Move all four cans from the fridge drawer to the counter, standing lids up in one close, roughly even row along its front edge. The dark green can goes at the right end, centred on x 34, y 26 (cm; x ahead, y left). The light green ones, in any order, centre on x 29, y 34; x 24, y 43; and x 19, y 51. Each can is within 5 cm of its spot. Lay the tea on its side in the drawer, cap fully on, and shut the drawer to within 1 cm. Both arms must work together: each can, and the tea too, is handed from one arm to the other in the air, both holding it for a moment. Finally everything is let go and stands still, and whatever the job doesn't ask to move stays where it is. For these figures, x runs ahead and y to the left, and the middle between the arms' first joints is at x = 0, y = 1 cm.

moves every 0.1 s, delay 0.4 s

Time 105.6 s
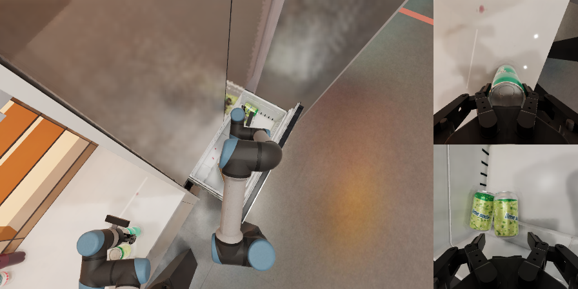C572 R541828407518591538469542415077 L396762229501600499597499474056

R504511503
R503505501
R502502500
hold
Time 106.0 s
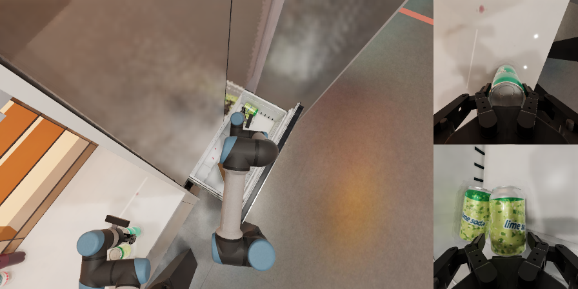C572 R543842413521587544469549418077 L396762229501600499597499474056

hold
hold
hold
hold
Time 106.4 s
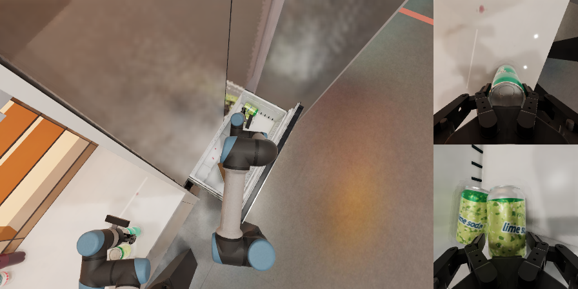C572 R544844414521587545469549419077 L396762229501600499597499474056

hold
R500499500500500500471 L500500500500500500529
R499499500500500500471 L500499500500500500529
R500499500500500500471 L500499500500500500529
R500498500 L500499500500500500529
R500498500500500500482 L500498500500500500523
R499498500500500500485 L500498500500500500509
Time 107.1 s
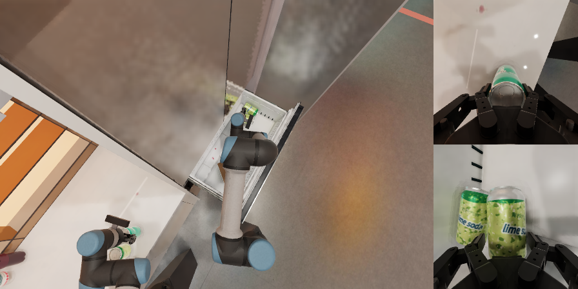C572 R544844414521587545469549419077 L396762229501600499597499474056

R499492499500500500485 L500492500
R498487498500500500485 L500487500
R498482497 L500482500
R497478496 L500478500
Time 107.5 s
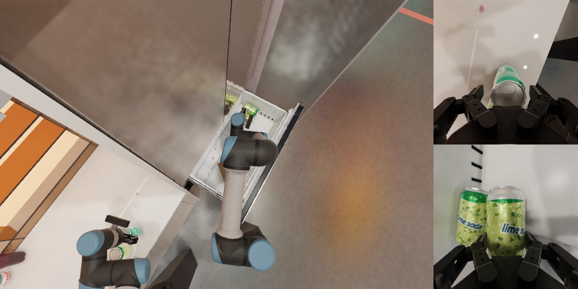C572 R544844414521587545469549419063 L396762228501600499597499474085

R497476496 L500477500
R497475496 L500476500
R497474496 L500475500
R497477497 L500478500
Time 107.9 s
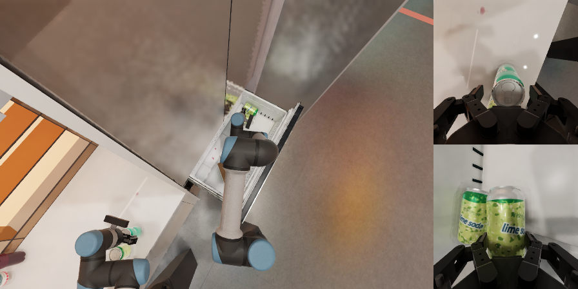C572 R544842413521587544468549419063 L396759228501600499597499474085

R498482498 L500484500
R498487500 L500490500
R499492501 L500495500
R499494501 L500498500
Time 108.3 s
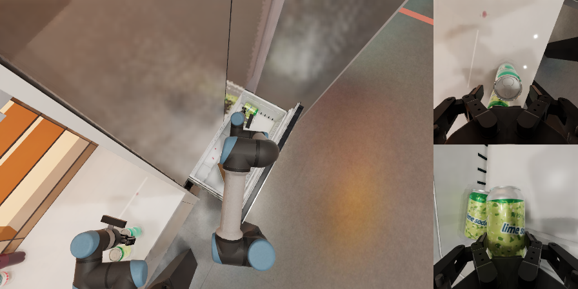C572 R544837411521587544468549419063 L396754228501600499597499474085

R499496501
R499496501
R499497502
R500497502
